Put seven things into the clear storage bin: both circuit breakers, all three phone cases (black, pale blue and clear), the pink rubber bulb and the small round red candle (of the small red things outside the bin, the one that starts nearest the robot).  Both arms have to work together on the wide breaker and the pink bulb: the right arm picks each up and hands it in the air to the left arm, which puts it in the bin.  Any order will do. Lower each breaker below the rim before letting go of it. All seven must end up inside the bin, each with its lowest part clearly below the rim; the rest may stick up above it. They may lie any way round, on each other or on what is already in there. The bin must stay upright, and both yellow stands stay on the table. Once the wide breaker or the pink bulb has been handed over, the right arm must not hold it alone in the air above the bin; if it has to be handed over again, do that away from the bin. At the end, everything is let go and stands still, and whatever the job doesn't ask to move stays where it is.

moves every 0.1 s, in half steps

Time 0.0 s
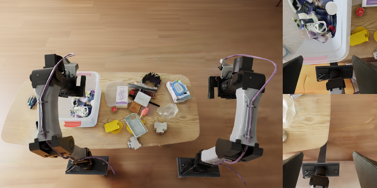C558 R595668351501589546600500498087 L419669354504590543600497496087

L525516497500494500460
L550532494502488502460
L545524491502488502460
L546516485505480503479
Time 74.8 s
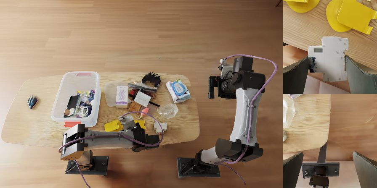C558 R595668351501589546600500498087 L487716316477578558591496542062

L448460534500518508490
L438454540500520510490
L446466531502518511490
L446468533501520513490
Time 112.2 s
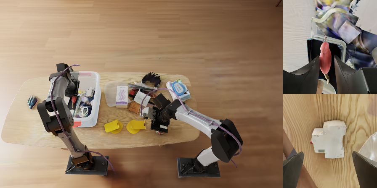C558 R529724335466594504513500599085 L393717381489595530599511502025

hold
R503518497 L509472498503500497500
R504534493 L518446494
R504540493 L531424488506500489500
R501536494 L540402494515498485500
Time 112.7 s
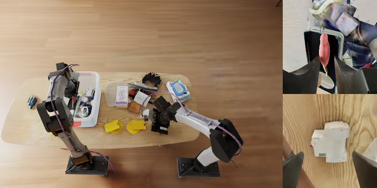C558 R529728334466594504513500599085 L395714377492597525600507502025

R499532496 L553392493522498482500
R501524496 L543406501523498487500
R501524496 L550408496524498485539
R498526500 L558412486519498479539
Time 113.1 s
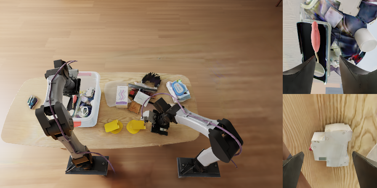C558 R529731334465594505513499599085 L401705375499596529600500503053

R498530500 L570408478520498476523
R500526498495502495500 L553418491520498482500
R502526498495502495500 L560418488520498482500
R500524498495502497500 L569422482517496479500
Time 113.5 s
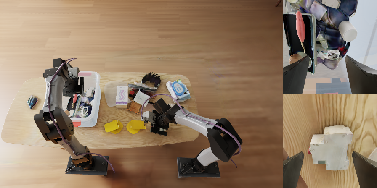C558 R529732334465593506512499599085 L409698372507594532599491505064

R500526500497502497500 L581418474518496475500
R500524498495502495500 L561428482516496481500
R500522498495502495500 L564432479517496479500
R500520498495502495500 L572438477515496479500
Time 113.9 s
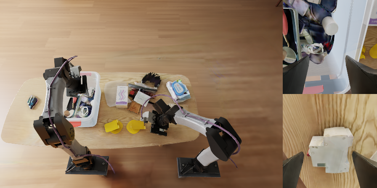C558 R529734334465593505512499599085 L418691369515592537598482506064

R500520500497502495500 L588436470514498474500
R500518500 L568448469510498480500
R502518498495502495500 L571462466509496477500
R502518498495502495500 L577472463508496473500
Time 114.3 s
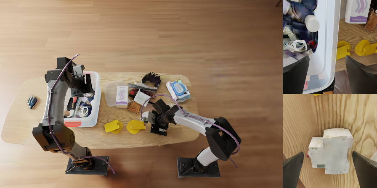C558 R528734334465593505512499599085 L428686367522588542596473506064

R502518498495502495500 L592468462511496470500
R502512500 L569466472509496475500
R500504502 L565472473509496475500
L560484478509496475500
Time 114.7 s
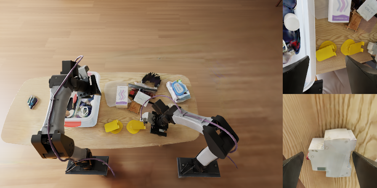C558 R529736333467594503512501599085 L439683364531583546593463505064

L563488473507498475500
L557484473507498477500
L548482476505498478500
L537484479504498482500
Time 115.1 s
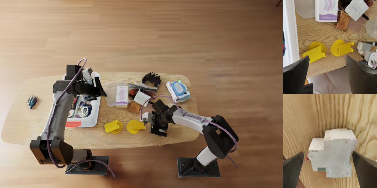C558 R529737333467594503513501599085 L446684362537579549589455505064

R499498504 L530486484505498485500
R499498504 L528490485505498485500
R499498504 L528490485506500483500
R499498504 L528490485506500483500
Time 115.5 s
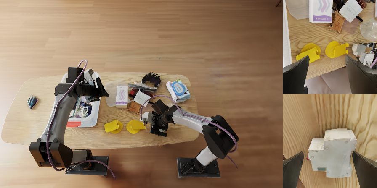C558 R529737333467594503513501599085 L449685362541576551586450506064

R499498504 L528490485506500483500
L526488485505500485500
L520486484504502489500
L515484485504502491500
